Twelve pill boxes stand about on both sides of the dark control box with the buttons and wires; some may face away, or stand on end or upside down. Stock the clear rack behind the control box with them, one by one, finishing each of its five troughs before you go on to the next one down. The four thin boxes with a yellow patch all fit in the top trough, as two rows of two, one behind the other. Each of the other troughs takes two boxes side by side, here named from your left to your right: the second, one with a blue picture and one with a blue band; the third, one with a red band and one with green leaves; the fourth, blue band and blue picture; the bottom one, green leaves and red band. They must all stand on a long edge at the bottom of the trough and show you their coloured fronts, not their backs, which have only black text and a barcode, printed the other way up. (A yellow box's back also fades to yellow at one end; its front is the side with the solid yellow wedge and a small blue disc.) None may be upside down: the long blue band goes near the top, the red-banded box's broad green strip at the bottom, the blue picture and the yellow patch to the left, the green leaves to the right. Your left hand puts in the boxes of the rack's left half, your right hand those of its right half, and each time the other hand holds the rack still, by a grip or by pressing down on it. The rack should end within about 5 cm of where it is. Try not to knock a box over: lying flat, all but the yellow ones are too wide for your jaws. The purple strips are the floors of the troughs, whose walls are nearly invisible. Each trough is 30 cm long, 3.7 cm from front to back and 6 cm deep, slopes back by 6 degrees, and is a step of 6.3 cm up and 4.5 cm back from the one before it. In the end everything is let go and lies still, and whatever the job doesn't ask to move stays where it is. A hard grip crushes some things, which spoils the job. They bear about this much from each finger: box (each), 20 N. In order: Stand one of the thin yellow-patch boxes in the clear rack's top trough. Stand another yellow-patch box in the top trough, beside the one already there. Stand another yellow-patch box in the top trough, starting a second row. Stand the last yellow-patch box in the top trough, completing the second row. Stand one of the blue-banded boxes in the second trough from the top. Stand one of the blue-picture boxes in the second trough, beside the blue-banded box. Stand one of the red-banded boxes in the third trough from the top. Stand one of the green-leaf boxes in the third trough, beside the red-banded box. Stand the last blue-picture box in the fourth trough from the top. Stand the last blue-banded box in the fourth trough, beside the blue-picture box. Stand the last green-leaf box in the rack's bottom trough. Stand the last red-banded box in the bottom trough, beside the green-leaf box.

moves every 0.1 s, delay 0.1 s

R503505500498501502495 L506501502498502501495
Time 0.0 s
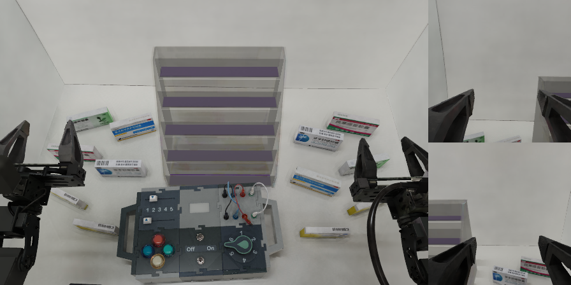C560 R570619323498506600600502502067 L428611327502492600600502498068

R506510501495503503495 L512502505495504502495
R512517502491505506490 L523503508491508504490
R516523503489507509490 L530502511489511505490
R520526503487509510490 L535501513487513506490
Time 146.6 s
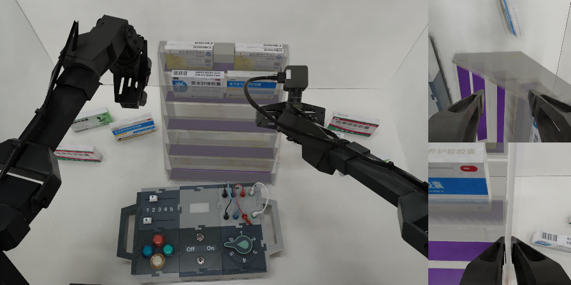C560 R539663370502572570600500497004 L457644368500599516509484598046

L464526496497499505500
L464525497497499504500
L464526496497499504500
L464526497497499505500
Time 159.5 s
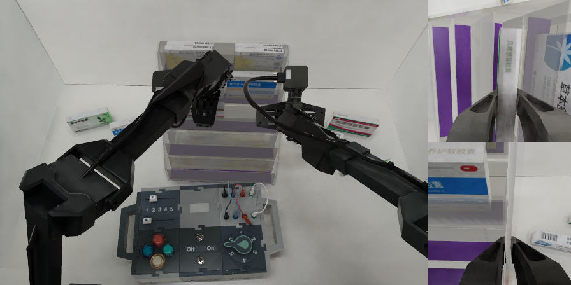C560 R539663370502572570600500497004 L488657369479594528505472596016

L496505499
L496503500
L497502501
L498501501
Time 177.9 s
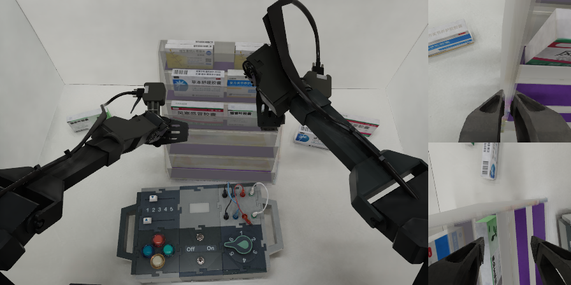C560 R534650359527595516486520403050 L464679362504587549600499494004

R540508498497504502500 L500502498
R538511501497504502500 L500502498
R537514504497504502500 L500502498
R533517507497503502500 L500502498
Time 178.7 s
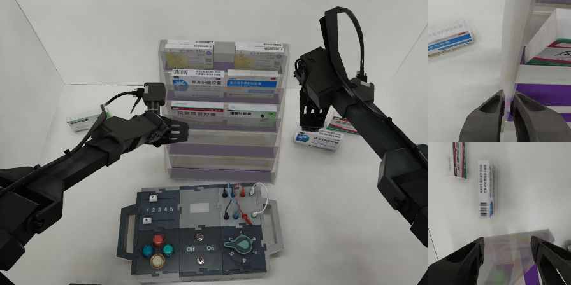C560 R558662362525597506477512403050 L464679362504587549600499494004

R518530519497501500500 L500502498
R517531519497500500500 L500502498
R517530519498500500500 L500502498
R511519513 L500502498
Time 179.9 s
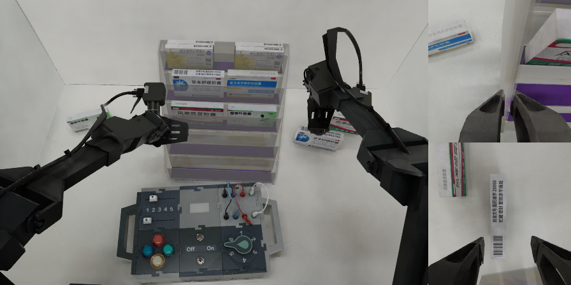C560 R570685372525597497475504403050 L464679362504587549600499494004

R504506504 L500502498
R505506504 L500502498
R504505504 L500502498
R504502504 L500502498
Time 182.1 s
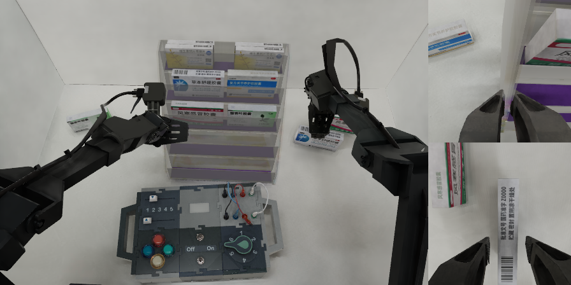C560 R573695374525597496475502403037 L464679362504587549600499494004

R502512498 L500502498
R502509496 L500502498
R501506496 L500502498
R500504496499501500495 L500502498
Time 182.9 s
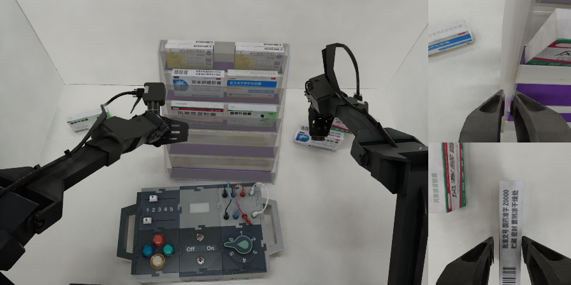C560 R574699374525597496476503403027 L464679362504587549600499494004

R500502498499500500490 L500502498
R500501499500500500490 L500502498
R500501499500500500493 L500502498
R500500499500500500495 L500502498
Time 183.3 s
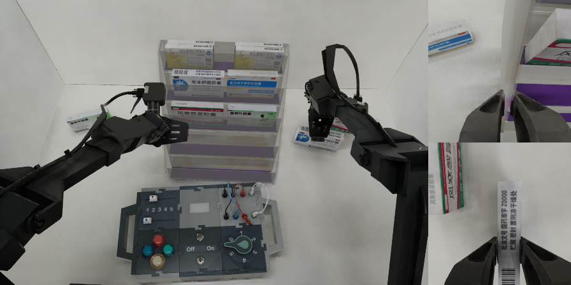C560 R574699374525597496475503403020 L464679362504587549600499494004

R500500500500500500495 L500502498
R500490500500500500505 L500502498
R500479500 L500502498
R498462494499498499500 L500502498
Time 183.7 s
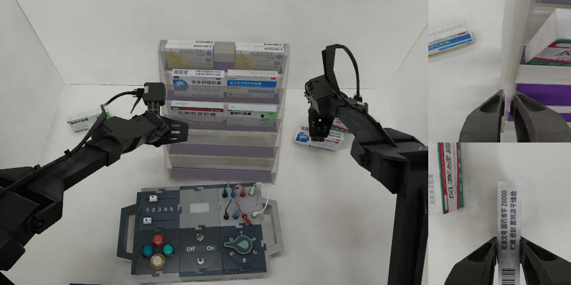C560 R574699373526597495475502403020 L464679362504587549600499494004

R495446490499495498500 L500502498
R490439479499493496500 L500502498
R483440470498491495500 L500502498
R477442464497490495500 L500502498
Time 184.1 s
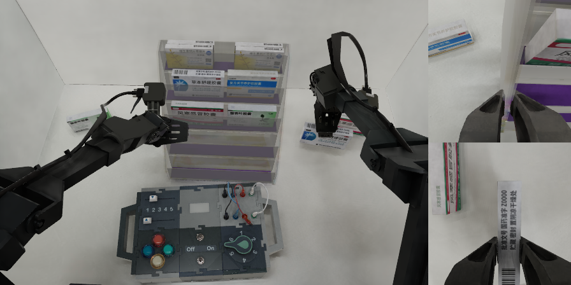C560 R574685368529595492478499403020 L464679362504587549600499494004

R475445461497490496500 L500502498
R475450463498491497500 L500502498
R475455466499492497500 L500502498
R471464472499493498500 L500502498
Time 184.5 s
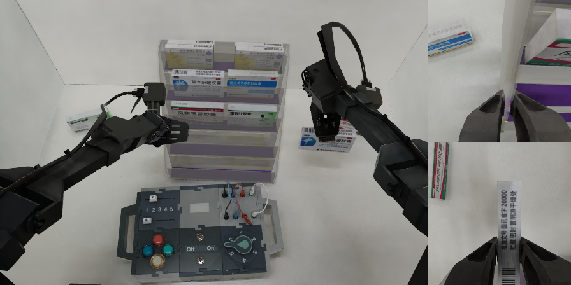C560 R567668355534594491487496401020 L464679362504587549600499494004

R468470478500494499500 L500502498
R463477485502495501500 L500502498
R460482490504496502500 L500502498
R457487495505497503500 L500502498
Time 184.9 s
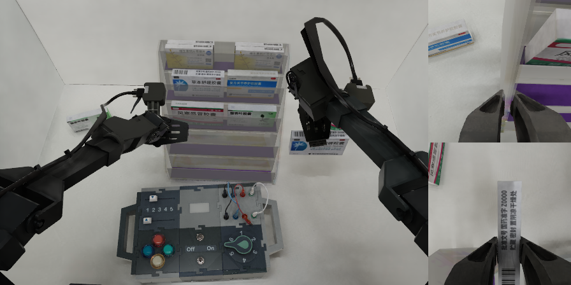C560 R557659348535593493493496400020 L464679362504587549600499494004

R456489498505497503500 L500502498
R455490503507497503500 L500502498
R454492506507497503500 L500502498
R454497509508498503500 L500502498
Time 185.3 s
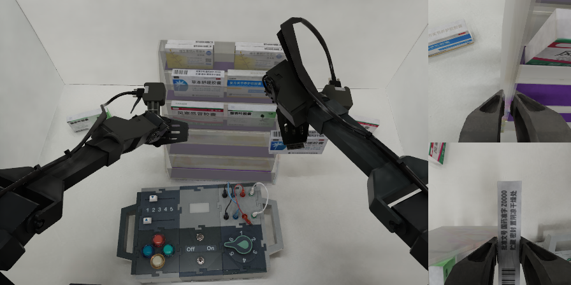C560 R544657347533594500495501400020 L464679362504587549600499494004

R456500510508498503500 L500502498
R468500508506498503500 L500502498
R473500509506498502500 L500502498
R475501510506499502500 L500502498
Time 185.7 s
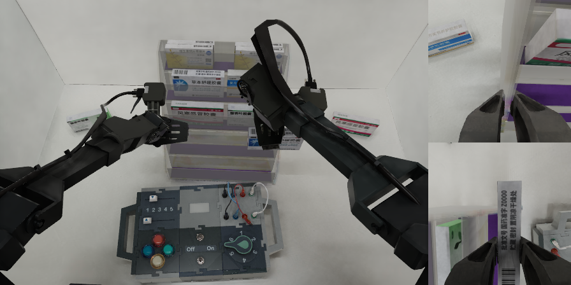C560 R533657349531595506495508400020 L464679362504587549600499494004

R474502510506499502500 L500502498
R477500507506499502500 L500502498
R481501507506499502500 L500502498
R484501507505499501500 L500502498
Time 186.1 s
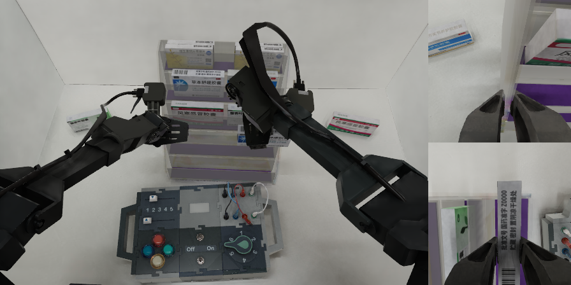C560 R526659352529595512494514401020 L464679362504587549600499494004

R485501506505498501500 L500502498
R485500506505498501500 L500502498
R485500505505498501500 L500502498
R486502506505499501500 L500502498
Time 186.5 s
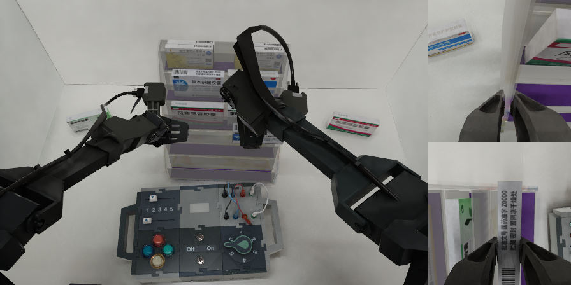C560 R523660354528595516494518402020 L464679362504587549600499494004

R487502506504498501500 L500502498
R490500504503498501500 L500502498
R493499504502498501500 L500502498
R494498503 L500502498
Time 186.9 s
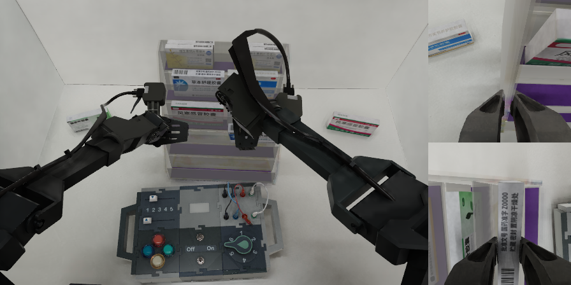C560 R521661354527594519493522403020 L464679362504587549600499494004

R495498503 L500502498
R495498502 L500502498
R494498502 L500502498
R495498502 L500502498
R496498502 L500502498
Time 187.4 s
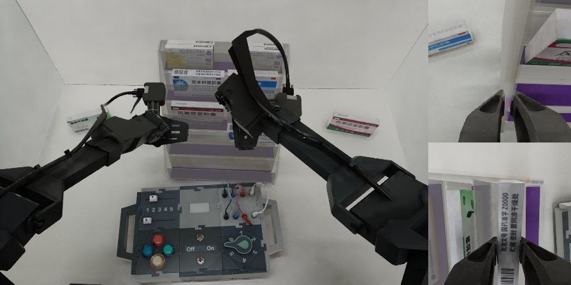C560 R520661355527594520494522403020 L464679362504587549600499494004

R498498501 L500502498
L500502498
L500502498
L500502498
R498506499500498503500 L500502498
R497511500501497507500 L500502498
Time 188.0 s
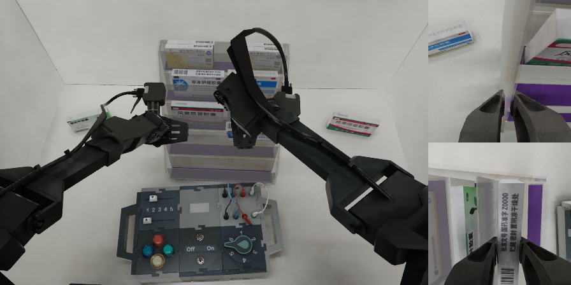C560 R520661356526594521495523403020 L464679362504587549600499494004

R497518500500497510500 L500502498
R500518500500498511500 L500502498
R504511501500499509500 L500502498
R506509500500500505500
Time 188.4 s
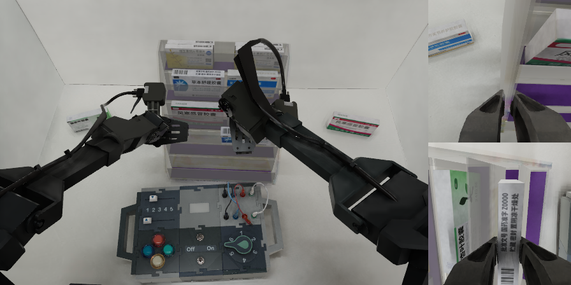C560 R517667356515596523497523403020 L464679362504587549600499494004

R505508500 L500502498
R505508500 L500502498
R506508500 L500502498
R507510500 L500502498
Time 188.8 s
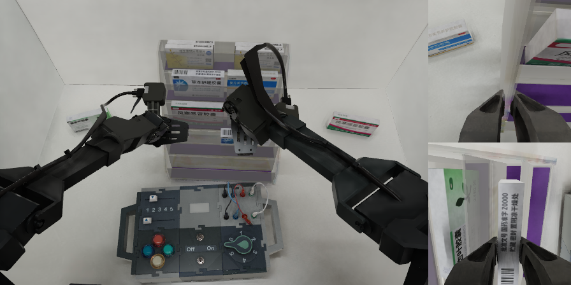C560 R517669356512596524498524403020 L464679362504587549600499494004

R507512500 L500502498
R507514500 L500502498
R507511500 L500502498
R507508499 L500502498
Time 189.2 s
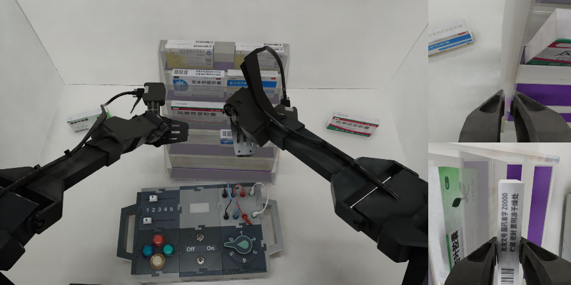C560 R516671357511596524498524403020 L464679362504587549600499494004

R507506499 L499502498
R507506499 L500502498
R508506499 L500502498
R507505499 L499502498
R506504499 L500502498
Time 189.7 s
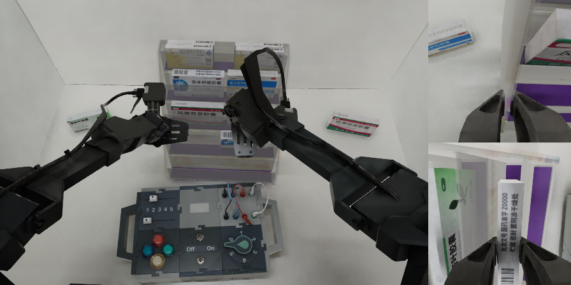C560 R517672357511596524498524403020 L464679362504587549600499494004

R504503499
R502502499
L500502498
hold
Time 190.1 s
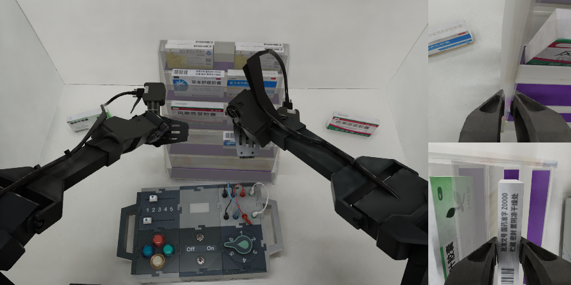C560 R518673356512597523497523403020 L464679362504587549600499494004

L499502498
L500502498
R500500500500500500514 L499502498
R500500500500500500509
R500499500500500500505 L499502498
hold
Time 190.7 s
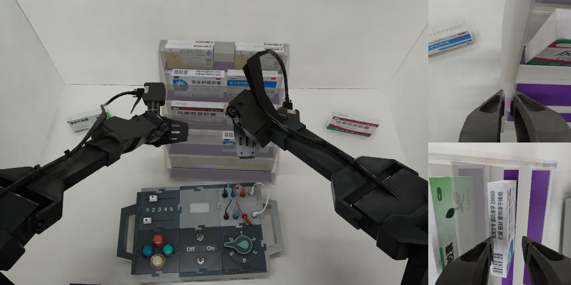C560 R518673356512597523497523403029 L464679362504587549600499494004

R499490497
R498481493
R497471491501499500500 L499499498499500501515
R495464491502497500500 L500496499499500501515
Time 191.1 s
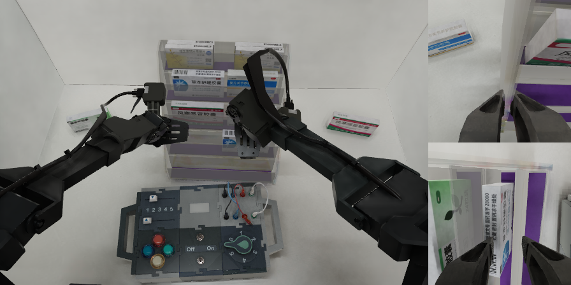C560 R519672355513597521496522403029 L464679361504588548600499495006

R495471493504490497500 L500495500500501500510
R497478498505484495500 L501493502
R501484502506481493500 L500485498
R505487503506480492500 L499475494
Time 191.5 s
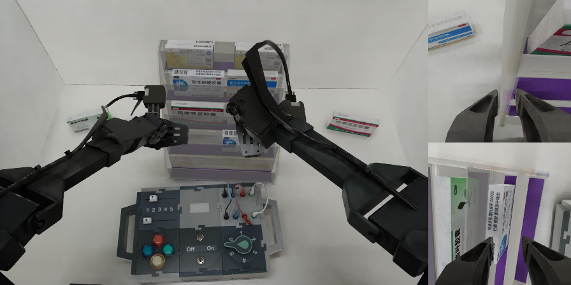C560 R520665353515596525507524403029 L464680360503589546600499495017

R507487504506479492500 L499467492502502500531
R507487504505479492500 L499464491502504500531
R508487505505479492500 L494474495500510502518
R509486506506480491500 L489483500498516503500
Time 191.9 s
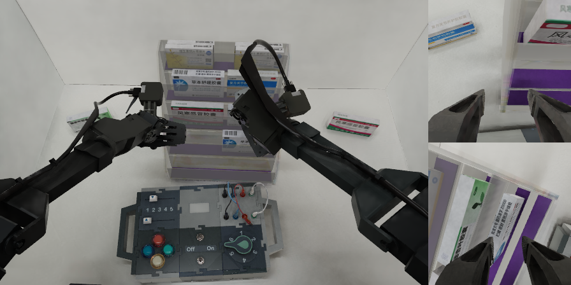C560 R523662355518593533533526409029 L463673356504589545600500491046

R510486507506480491500 L479490505496518503500
R512487508506480491500 L470489511497517503500
R513487508506480491500 L468490518498517502500
R514487508506481492500 L470493521498518502500
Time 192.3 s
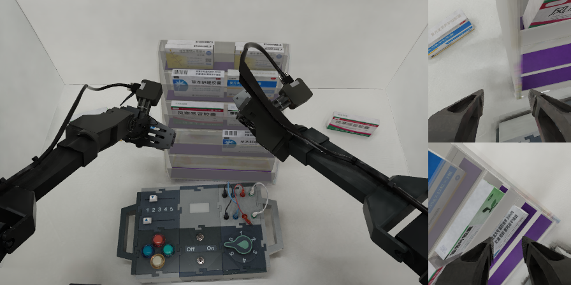C560 R526660356519589542557525422029 L457672355509593536594504466047

R514487509506481491500 L471499525498518502500
R513487508505480491500 L472504528498518502500
R513488508505480491500 L473507532499519502500
R513488509506481491500 L473508533499519501500
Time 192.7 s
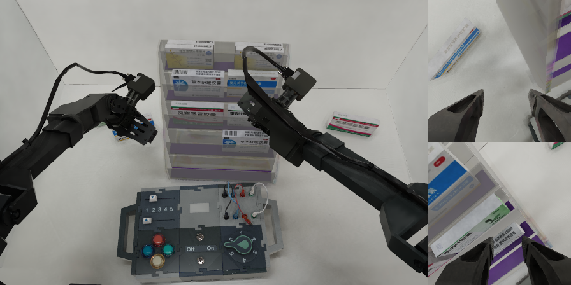C560 R531657359517585550577521439029 L448675361514595528582505442047

R513488509506481491500 L475508534499519501500
R512488508506481491500 L475509533500519501500
R512489507506481492500 L477508532500519501500
R510490506505483493500 L479506529501517501500
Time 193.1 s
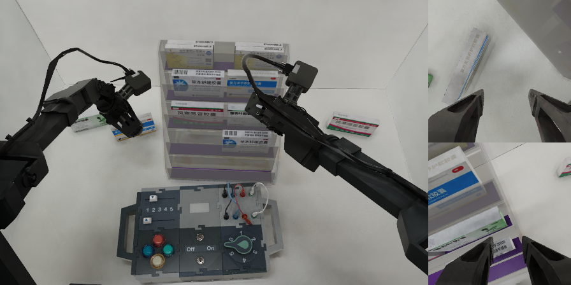C560 R535655361514580558591513460029 L441681370519596519564503423047

R507491505504487495500 L483502524502513500500
R505492505504489495500 L485500521502511500500
R504493505504490495500 L487499519502510500500
R503494505504490496500 L487497518502509500500
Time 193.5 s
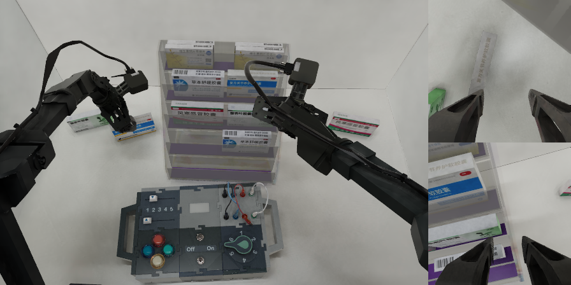C560 R538654362510577563597508476029 L437685375521597514548502412047

R503494504503492497500 L488496516502507500500
R502495503503494498500 L489495514503505500500
R502494503503494497500 L490495513503506500500
R502494504503492497500 L492496513502508500500
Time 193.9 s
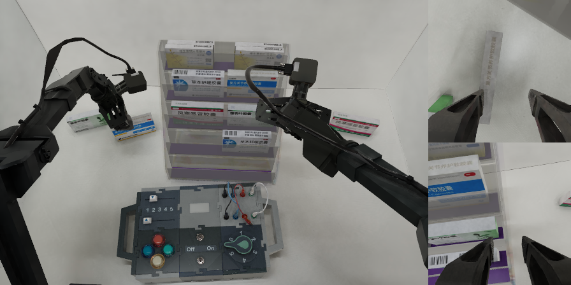C560 R539653363508575565599504483029 L435687378522597511540501409047

R502495504503491496500 L492496513502509500500
R501495503503493497500 L492495512502507500500
R500496502502496499500 L492492511503503500500
R499495502502498500500 L492491509503501500500
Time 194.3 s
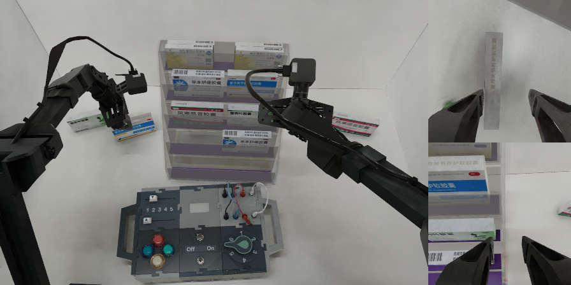C560 R540653364505574567600499493029 L435689380523597507530500405047

R500495502 L493490508503500500500
R499496501 L493490508503500500500
R499495501 L493489508504500500500
R499496501 L493490508504499500500
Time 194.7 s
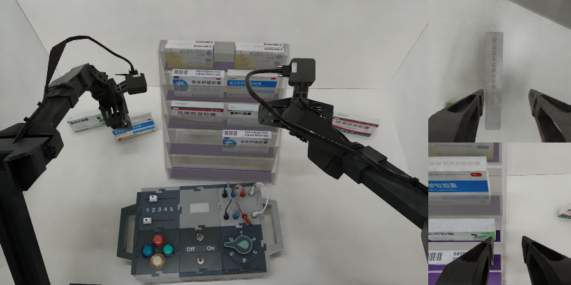C560 R540653364505573568600499494029 L434689380523597507529500404047

R500498501 L495491507503499500500
L497492505
L499493504
L500495502
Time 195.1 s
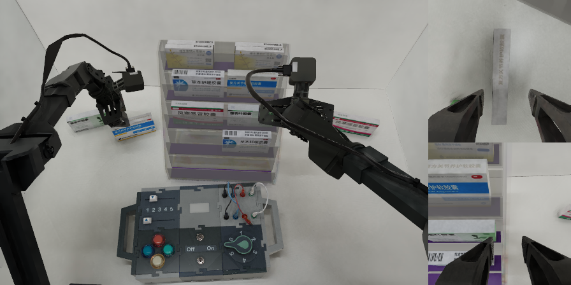C560 R540652364504573568600499494029 L433688381523597509530501404047

L500496501
L500496501
L500497500
L500498500
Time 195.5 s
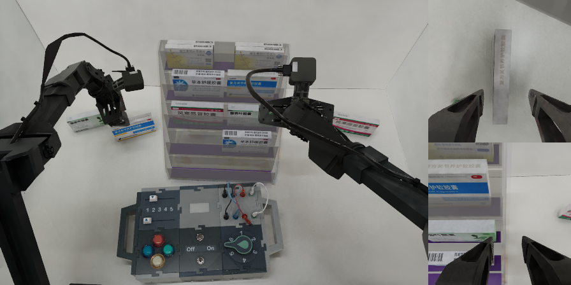C560 R540652364504573568600499494029 L433688382523597509530502404047

hold
hold
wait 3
R499504504 L500506501499500500495
R499508509 L500511503499499500495
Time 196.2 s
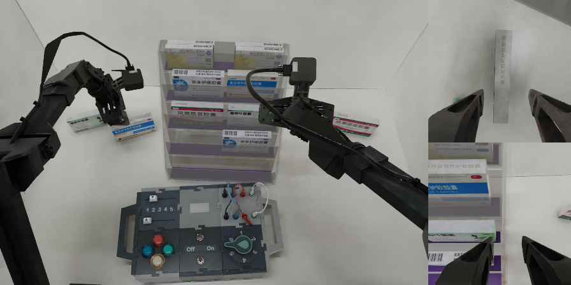C560 R540652364504573568600499494029 L433687382523597510530502404047

R499513513501500500495 L502518504499499500490
R500516516501501500495 L503526504499499499493
R500514515500500500492 L504528503499499500492
R500513514500500500495 L505526502499500500495
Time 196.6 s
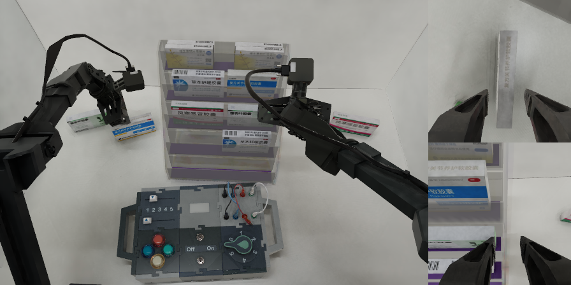C560 R540656368504572569600499494024 L433690384523597511530503405036

R500510511 L505522501
R499509510 L506520499
R499506507500500500495 L506516499
R499503504500500500495 L506513499
